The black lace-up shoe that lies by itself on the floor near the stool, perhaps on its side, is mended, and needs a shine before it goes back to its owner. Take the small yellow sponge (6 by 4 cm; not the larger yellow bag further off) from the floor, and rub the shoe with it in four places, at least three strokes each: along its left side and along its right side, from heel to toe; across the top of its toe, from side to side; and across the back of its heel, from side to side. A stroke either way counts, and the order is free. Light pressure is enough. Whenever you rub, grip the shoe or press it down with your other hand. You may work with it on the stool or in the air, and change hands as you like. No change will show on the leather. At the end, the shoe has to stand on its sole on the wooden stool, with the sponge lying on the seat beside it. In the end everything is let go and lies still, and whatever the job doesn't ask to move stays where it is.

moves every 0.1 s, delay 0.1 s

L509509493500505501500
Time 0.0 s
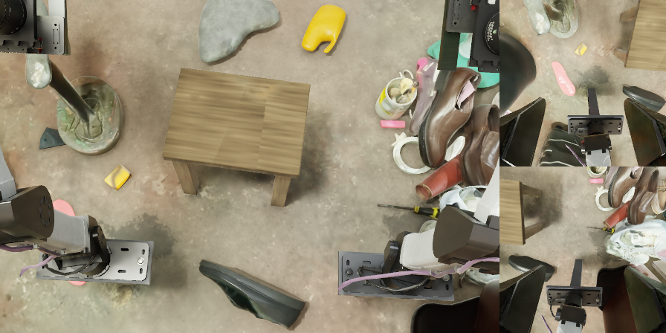C572 R580673348501588548600501497087 L418673353502589546600500496087

L519518485499510502500
L526525478499514503500
L521512483503512503500
L519510485505512503500
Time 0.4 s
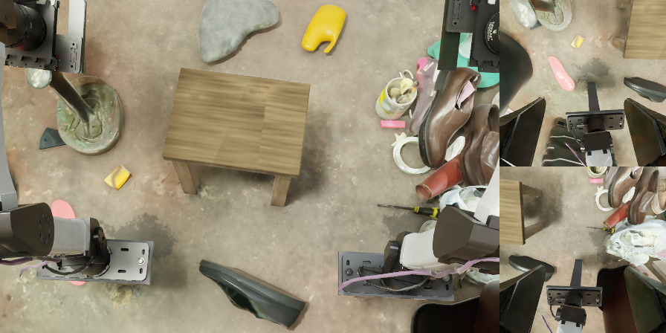C572 R580673348501588548600501497087 L425681347506591541599500485087

L520513485505513504500
L526522480502516504500
L519514486503512503500
L518514488503511503500
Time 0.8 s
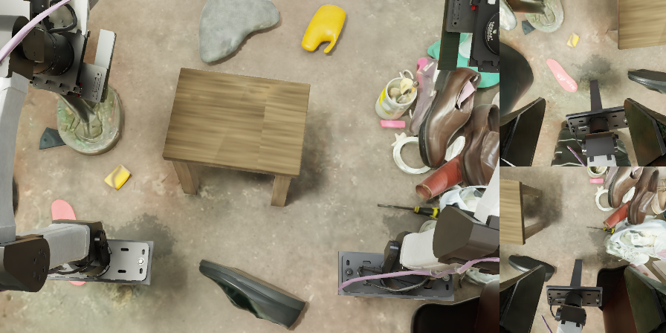C572 R580673348501588548600501497087 L433688342509591540596502472087

L520516487504512503500
L526523480502515504500
L517514485503511502500
L516514487503510502500
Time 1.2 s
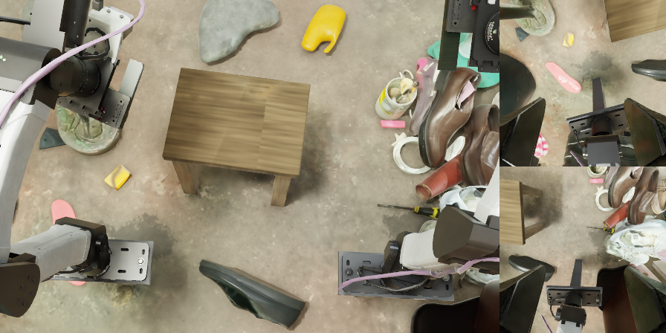C572 R580673348501588548600501497087 L440695337512592538590506457087

L519517486503510502500
L525524479502514503500
L518516485502509501500
L516515487503508501500
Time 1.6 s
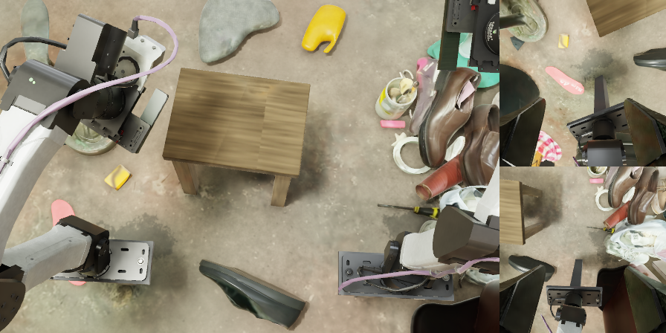C572 R580673348501588548600501497087 L447702331515592535582508444087

L518518486503509501500
L523525479502513502500
L516517485501508501500
L516516487502507500500
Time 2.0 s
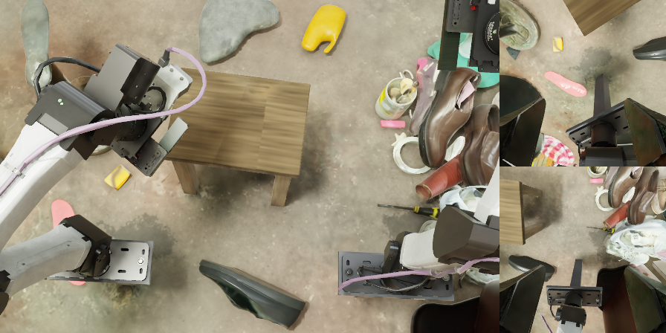C572 R580673348501588548600501497087 L453709326517593533574510433087

L518519486503508500500
L522527479502512501500
L516518485502508500500
L516517487502507499500
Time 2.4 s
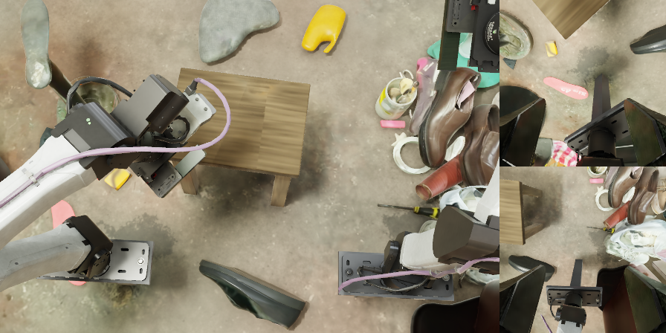C572 R580673348501588548600501497087 L459717320519593530564511424087

L518519486502508499500
L521527478501512501500
L515520485501508500500
L515521486501508500500
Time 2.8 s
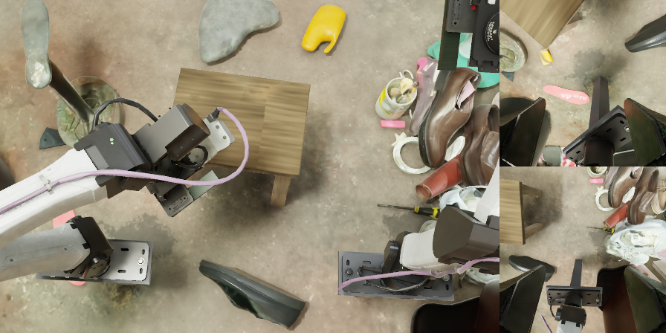C572 R580673348501588548600501497087 L465724314522593528554512417087

L517524485501509501500
L520531478501512502500
L514523484501508501500
L514523486501507500500
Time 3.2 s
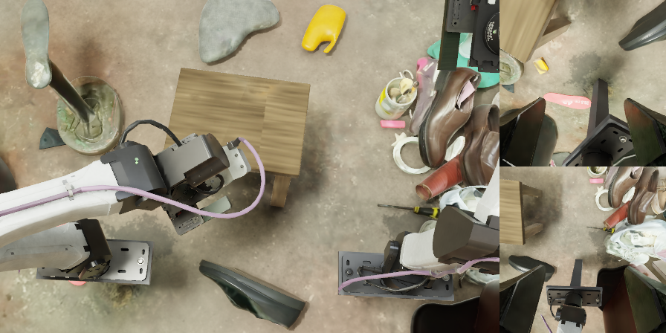C572 R580673348501588548600501497087 L470732309523594524542513410087

L516524485501508500500
L518532478501512501500
L512524483501508501500
L513523484501508499500
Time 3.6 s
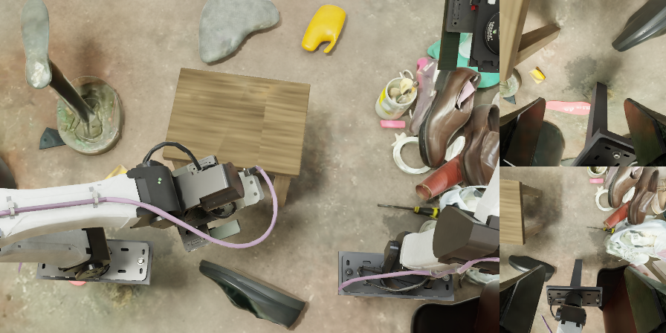C572 R580673348501588548600501497087 L475740303524595521531513406087

L515524483501509499500
L516533477501512500500
L511525484501508501500
L512524484501507499500
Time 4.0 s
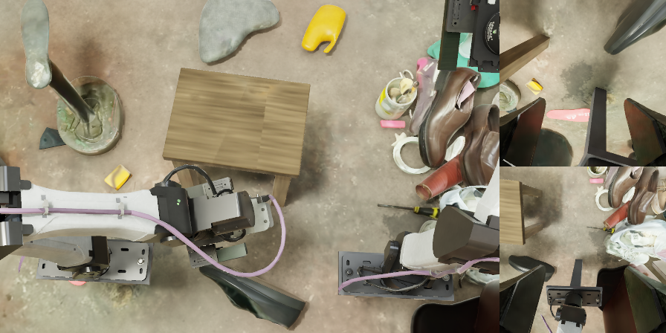C572 R580673348501588548600501497087 L479749297525595518519514403087

L514525483501508498500
L514533476501512500500
L508525483501508500500
L511524483501508499500
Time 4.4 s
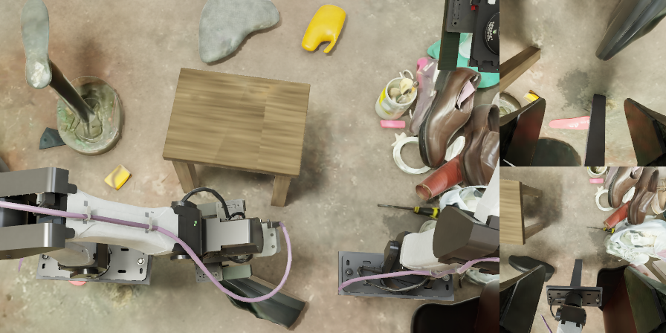C572 R580673348501588548600501497087 L483757291526595516508514401087

L512526482502509498500
L511534476502512500500
L506525483501509500500
L509524485501509499500
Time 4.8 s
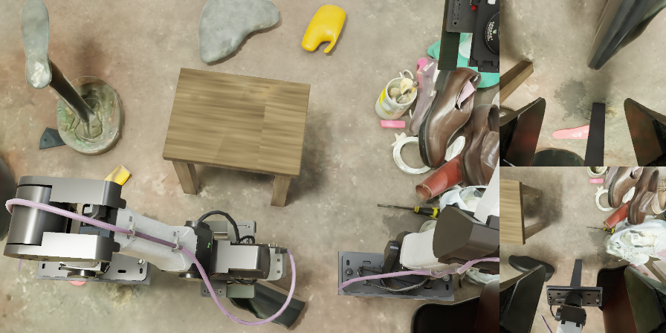C572 R580673348501588548600501497087 L486766285527595514497515401087

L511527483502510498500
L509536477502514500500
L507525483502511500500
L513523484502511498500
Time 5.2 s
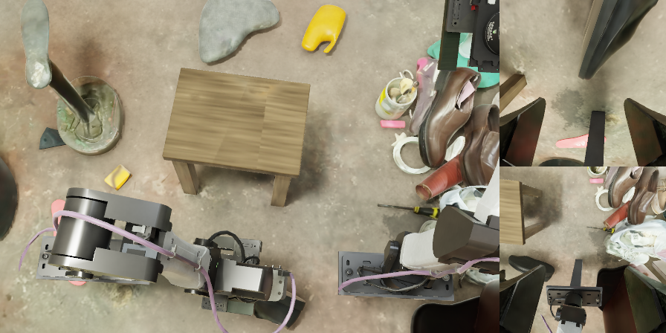C572 R580673348501588548600501497087 L486776279526596512487516402087

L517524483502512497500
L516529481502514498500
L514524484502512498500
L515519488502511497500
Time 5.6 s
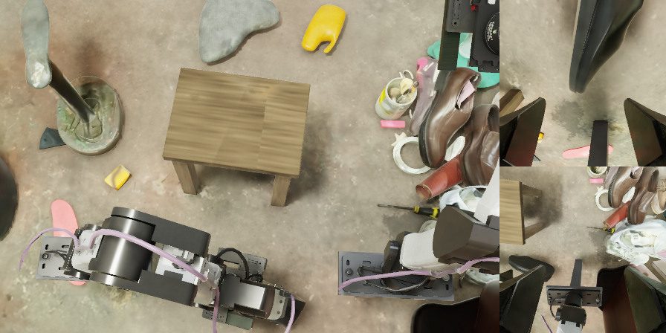C572 R580673348501588548600501497087 L489785275527596510476517404087

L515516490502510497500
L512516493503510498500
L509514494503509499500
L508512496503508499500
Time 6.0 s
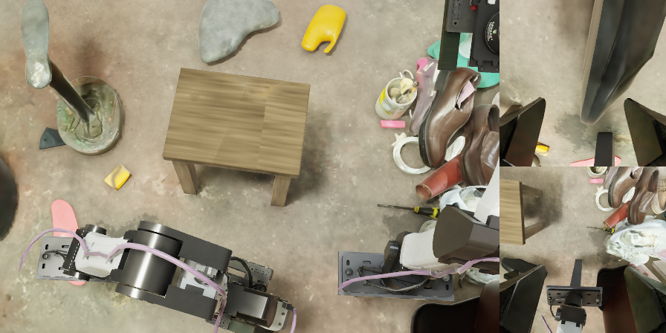C572 R580673348501588548600501497087 L492790273529595509469518407087

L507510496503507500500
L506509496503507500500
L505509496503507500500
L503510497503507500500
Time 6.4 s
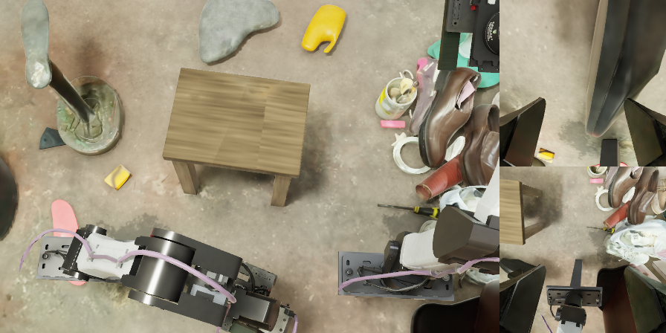C572 R580673348501588548600501497087 L493793272531595508464519409087

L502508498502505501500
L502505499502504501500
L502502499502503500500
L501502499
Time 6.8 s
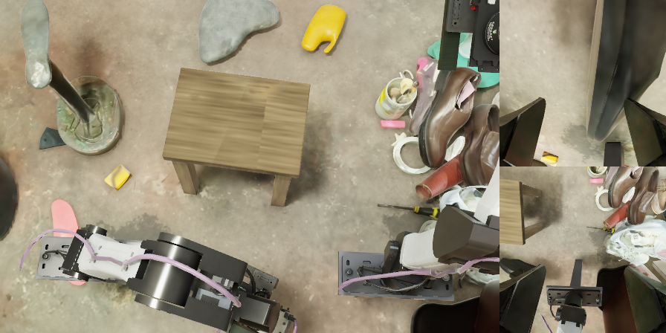C572 R580673348501588548600501497087 L494794271531595508462520410087

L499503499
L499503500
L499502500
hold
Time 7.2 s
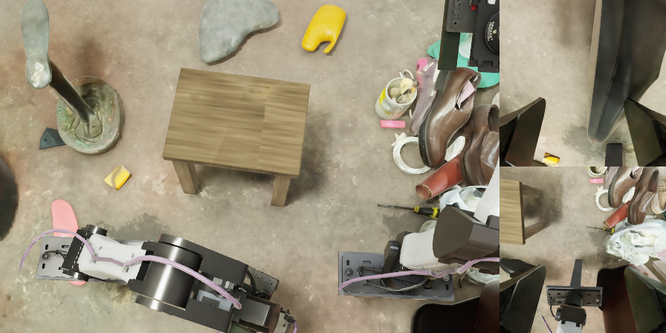C572 R580673348501588548600501497087 L494794271531595508460521411087

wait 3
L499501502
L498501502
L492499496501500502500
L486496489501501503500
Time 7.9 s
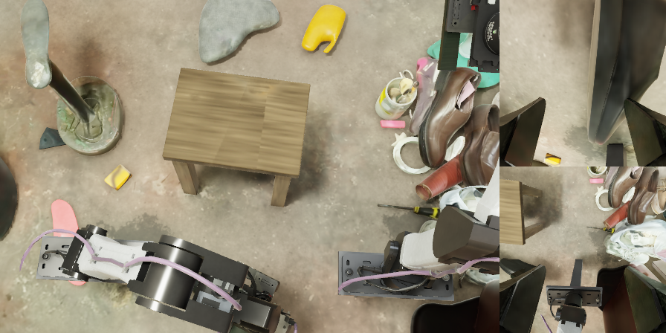C572 R580673348501588548600501497087 L494794271531595508460521411087

L486497490
L483499488499500503500
L483501491499498503500
L482502491499498503500
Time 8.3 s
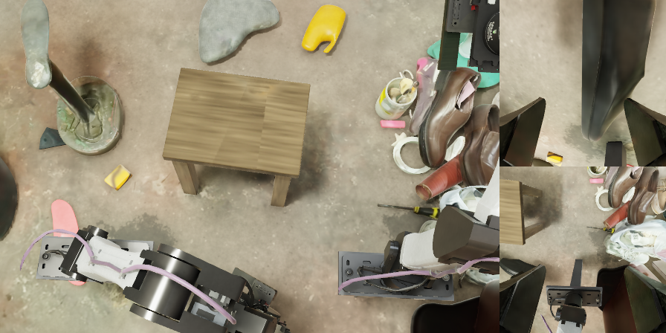C572 R580673348501588548600501497087 L493794267531595509456522413087

L480504492499498504500
L480505495499498505500
L480506498499498505500
L481505498499498504500
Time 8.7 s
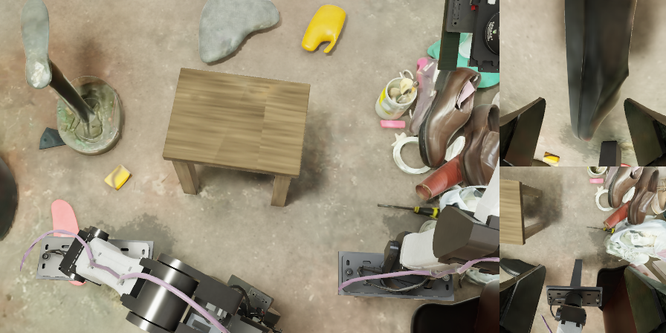C572 R580673348501588548600501497087 L490795264530595508455522414087

L481505497499498504500
L482504496499498504500
L484503498499498503500
L486502500499497503500
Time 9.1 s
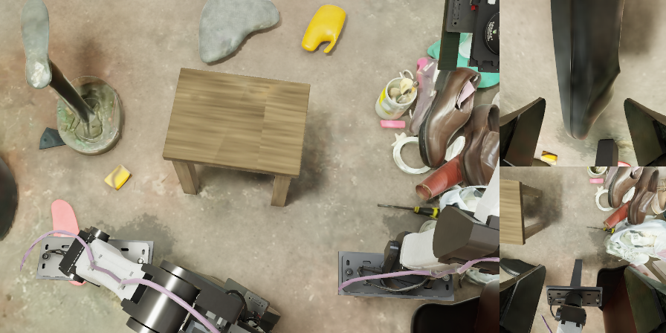C572 R580673348501588548600501497087 L488797262529595508454521414087

L488501502499497503500
L488501503499497503500
L489501502499498502500
L489500502499498502500
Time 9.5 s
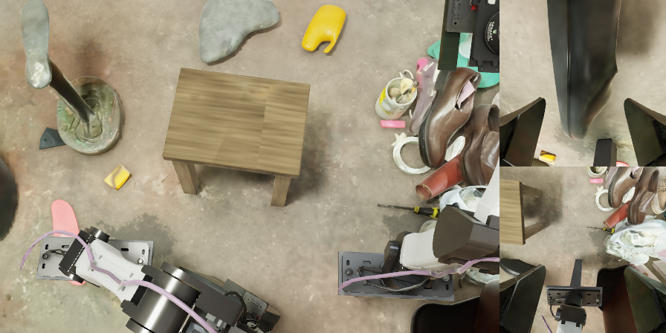C572 R580673348501588548600501497087 L488797262528596508455521413087

L490500502499498502500
L495500500
L498499498
L500499497
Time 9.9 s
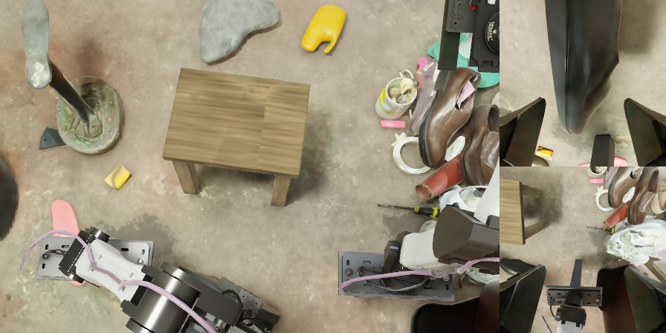C572 R580673348501588548600501497087 L485797263527596509456520413087

L500499498
L501499498
L501499498
L501499498
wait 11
L502508501
L502517503
L502525504
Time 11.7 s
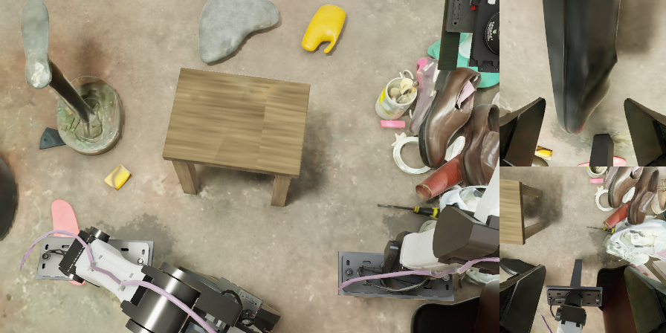C572 R580673348501588548600501497087 L485797263527596508456520412087

L501531506
L504524504
L509520502
L510518502
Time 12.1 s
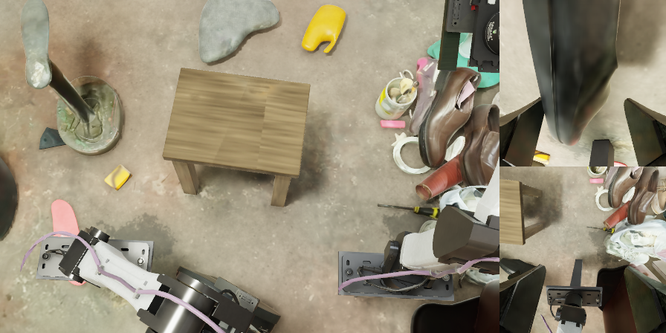C572 R580673348501588548600501497087 L483804263525596509455520413087

L508519504
L505516505
L505514505
L505515505
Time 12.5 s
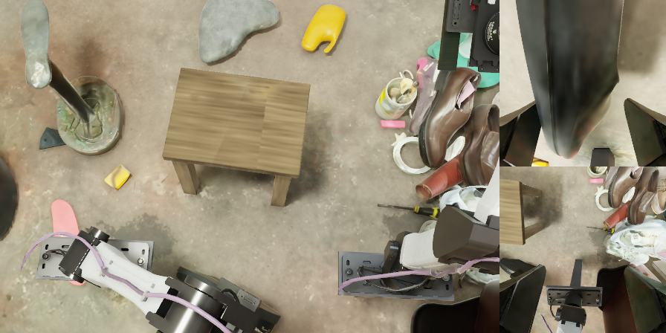C572 R580673348501588548600501497087 L484807264526596508455520413087

L505516506
L503517507
L503515507
L503513505
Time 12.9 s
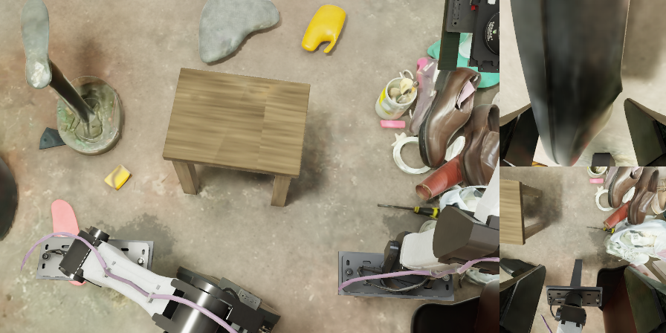C572 R580673348501588548600501497087 L484810264526596508455520413087

L503510505
L503509504501500500463
L502508505501500501463
L500509502499500502476
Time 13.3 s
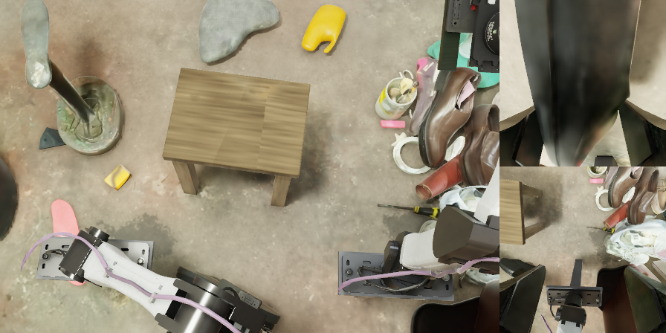C572 R580673348501588548600501497087 L485810265527596509455521413075

L500509502499500502476
L500509502499499501476
L500509502
L500509502
L500509502
L500509502
L500509502
L500509502
L500509502
L500509502
L500509502
L500509502
L500501502
L500494502
L501485503500500500490
L501476504
L507460509498494498490
L511450517497488497490
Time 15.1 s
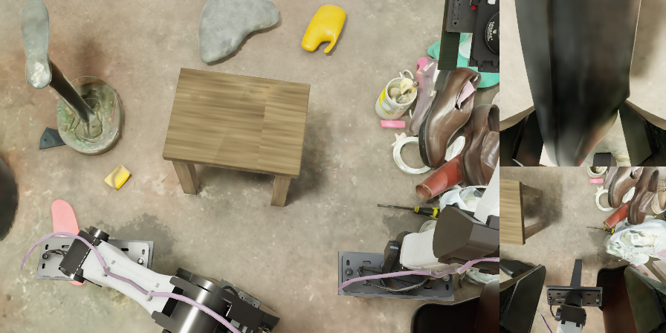C572 R580673348501588548600501497087 L485806264527596506455518412075

L509462517498488498490
L504479513500492499490
L496494508502497502490
L493498507502498503490
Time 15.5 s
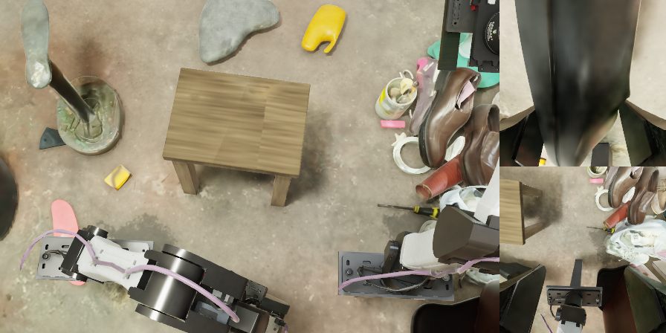C572 R580673348501588548600501497087 L488797267530595505464516408075

L495497506502498501490
L497497505
L499497504
L502497503
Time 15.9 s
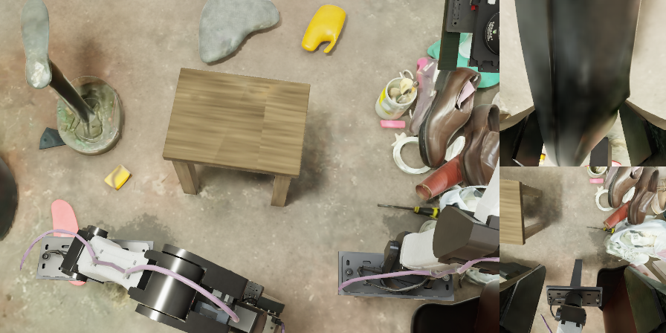C572 R580673348501588548600501497087 L486797268527596506464516408075

L505496502
L505497501
L504497502
L502499502
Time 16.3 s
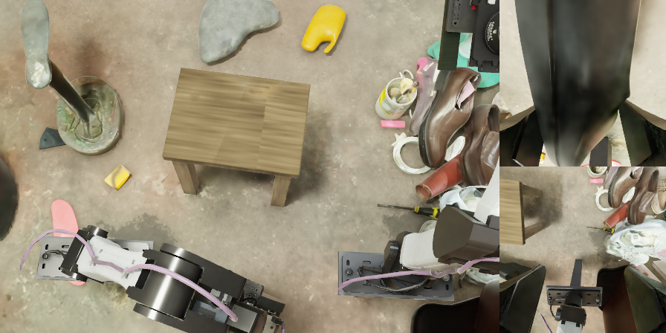C572 R580673348501588548600501497087 L487796268528596506465516408075

hold
hold
hold
hold
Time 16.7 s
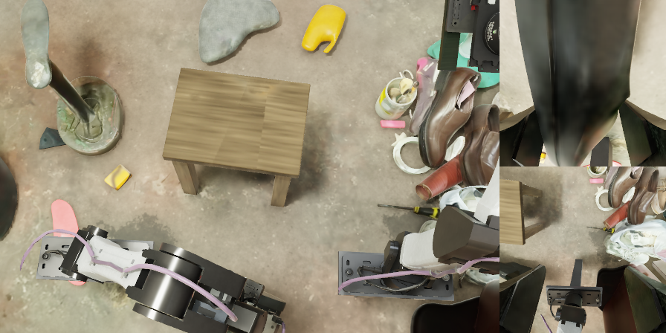C572 R580673348501588548600501497087 L487796269529596507465517408075

L503487507498496499490
L507474513495491498490
L509465518493487497490
L510464519491486497490
L506466517489488498490
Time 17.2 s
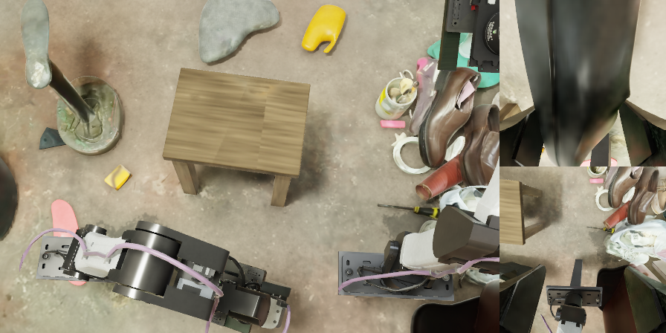C572 R580673348501588548600501497087 L491785275534594508478516404075

L502468517488489500490
L498479510490494501490
L500479508489495501490
L501476508488495500490
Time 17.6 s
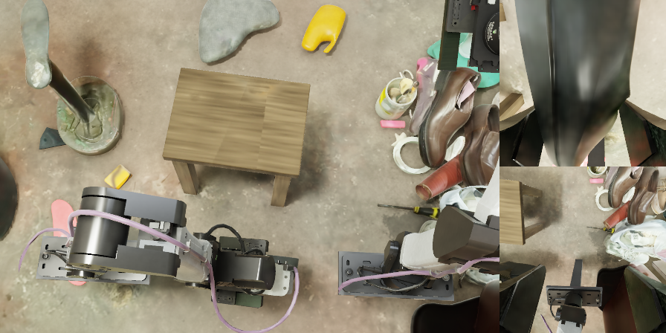C572 R580673348501588548600501497087 L493776282536593507492510401075

L504468513486493499490
L507474509489496498490
L508474507488497497490
L511471507487497497490
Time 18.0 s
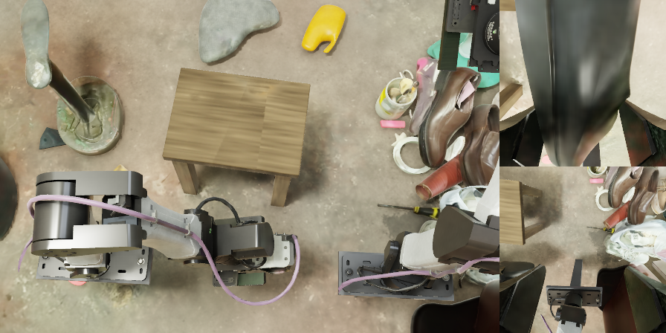C572 R580673348501588548600501497087 L492768289537593504504502400075

L517462512485495494490
L522466509488497493490
R487507496503500503494 L524465508487498491490
R475513492507501506494 L521465508485498492490
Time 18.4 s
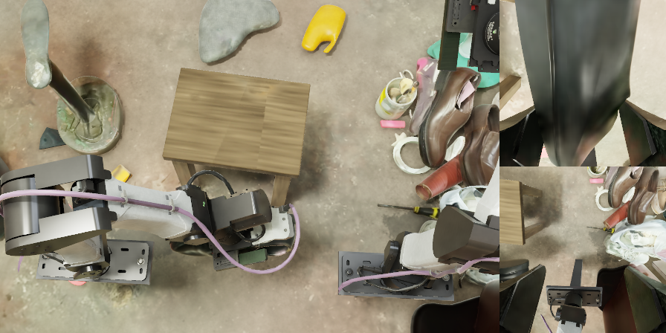C572 R580674348501588547600501496086 L493759295540592500514494401075

R466516488510502509500 L519460513483496492490
R464509485515504511491 L522454517483495489490
R467506484518505514491 L524452516482496488490
R470506485517505514494 L522455513482497488490
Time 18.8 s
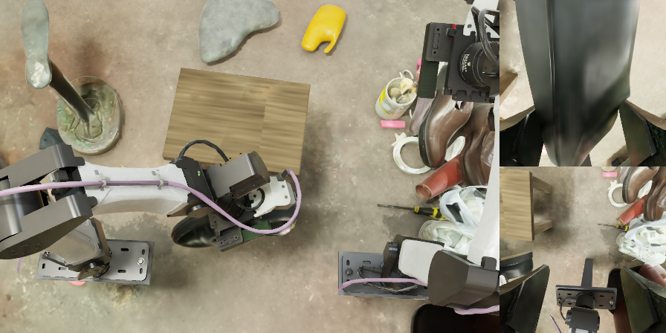C572 R570682339495585552599509495073 L494750303544590495526481405075

R468507486515506514489 L520457512481498488490
R465507487512507514489 L518458512481498488490
R464508487510508514493 L518459512481498488490
R463508493507511512491 L518461514481498487490
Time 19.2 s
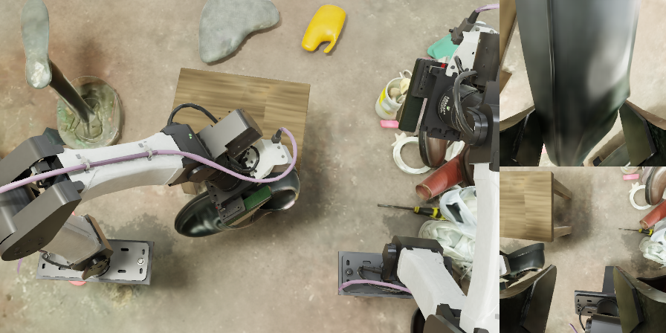C572 R560688330487579559597522492063 L495740311550586488535468412075

R462510500504513510492 L517464514480498487490
R464511506502515507495 L515469514479498488490
R468513512501519505493 L513474515478498488490
R470513516501521503494 L512476515477498488490
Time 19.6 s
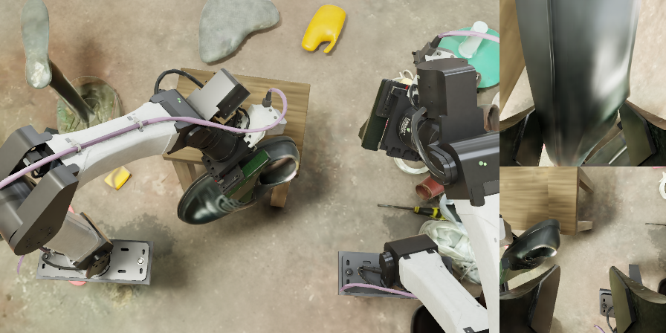C572 R546693327483579559595528490053 L495733319556581483541455421075

R471512519501521502500 L512477515477498487490
R471516522499521501494 L511479516478497487490
R471517523499521500494 L510482517478497486490
R471517523499519500500 L509484518477497486490
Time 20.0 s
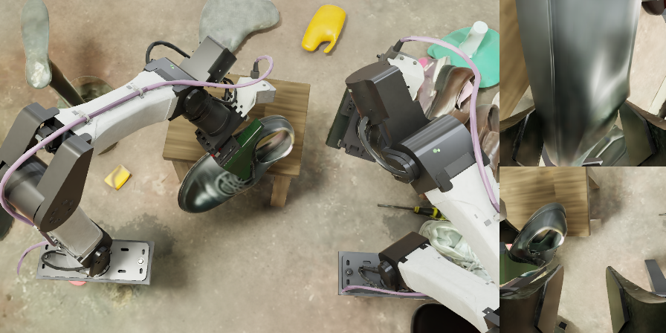C572 R534699329491583555594525477043 L493731328562576478546443432075

R471516523499519500494 L508488520476497486490
R472513524500518500494 L507490519477497486490
R473509523501516500500 L507491516478497486490
R478503521502514501500 L508490510481498487490
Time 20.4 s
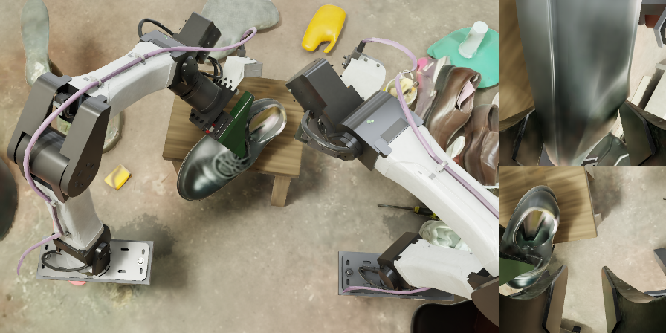C572 R525708333502587549591518463037 L490733337566570472548432444075

R484502517502513500494 L511487502484500487490
R489502515502511499494 L513484496487501487490
R492504512501510498500 L513483494488501488490
R495504510500508498500 L513484494489500489490
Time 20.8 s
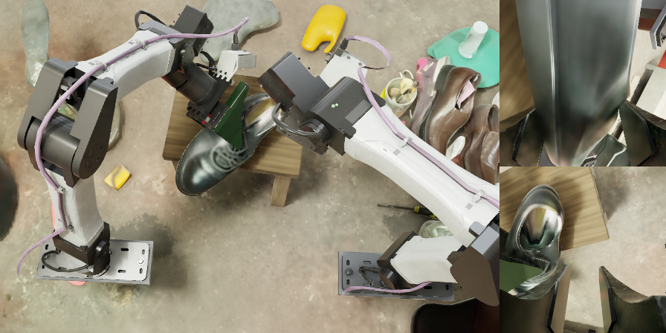C572 R520712336507588546588517455032 L490734339567567470547429448075

R496502509500507498500 L513484495489500489490
R497501508500506498500 L513485496490500489490
R497501507500506497500 L512486496490500489490
R498502506500506497500 L510487495492500491490
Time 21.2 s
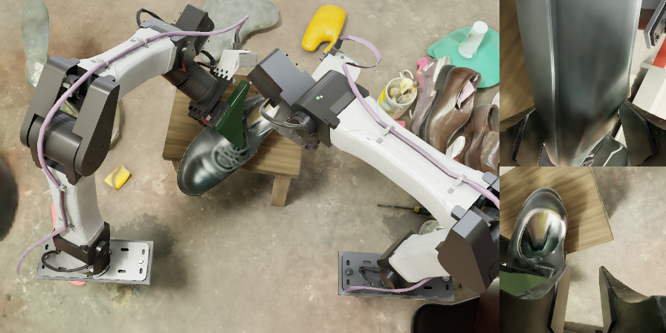C572 R518714338509589544585516450032 L491733339569564467545426450075

R498502505500505497500 L508488494493500492490
R501500503501504497500 L507490495495500493490
R502497503501503497500 L505492497497500495490
R503496503501502497500 L504495498498500497490
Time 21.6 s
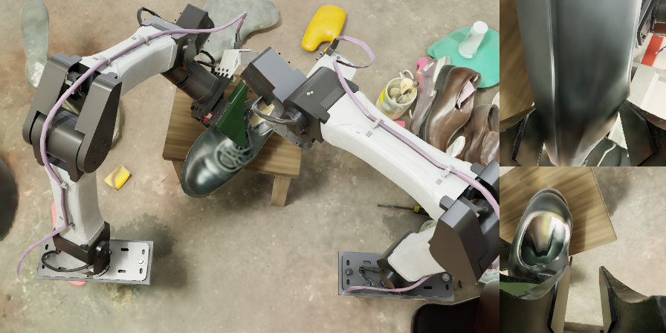C572 R517716338510590543584515448032 L493731338573559464541421454075

R503496503501502497500 L502498499
R503496502501502496500
R504496502501502496500
R504497501501502497500
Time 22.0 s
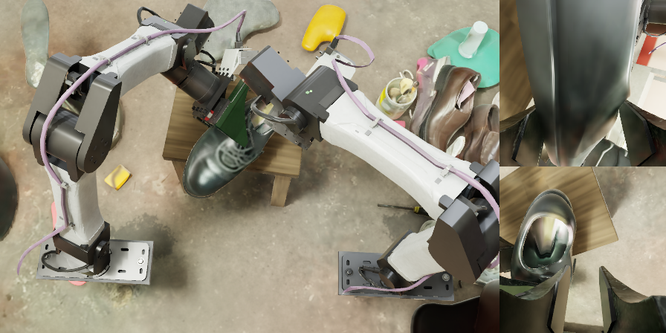C572 R516715339511589544584515447032 L493730338574557464540420455075

R505499499500501497500
R504500498
R502500498
hold
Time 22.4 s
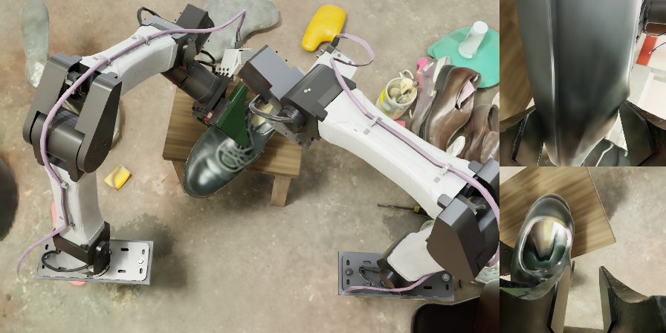C572 R517714339514589544583513447032 L493730338574557464540420455075

hold
hold
hold
R496508504
R493514507
